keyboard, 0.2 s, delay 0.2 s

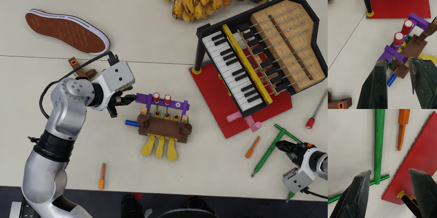R 323 870 169, -38 83 42, -70 -55 45, 45. L -73 713 272, 63 72 30, 43 0 -90, 23. Camera 933, 0 95 31, 100 0 0

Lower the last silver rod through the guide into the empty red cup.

R> d17 f3 w12 i1 e2 l8 L> x1
